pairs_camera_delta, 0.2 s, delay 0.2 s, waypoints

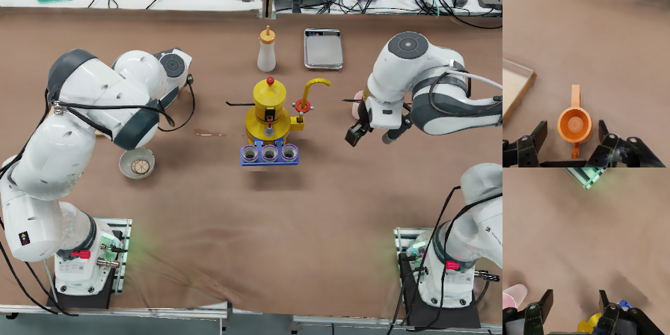R 299 -87 1047, 1 43 90, -74 61 -28, 62. L -284 -291 1399, -20 -4 98, 92 -34 18, 69. Camera 1158, -1 -44 -90

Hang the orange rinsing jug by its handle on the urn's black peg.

R: position x=-1 y=+0 z=+0 rotation rx=+0.5 ry=+0.2 rz=-0.1 grip=+1 | L: position x=+0 y=-1 z=+13 rotation rx=-0.3 ry=+0.7 rz=-0.7 grip=+1
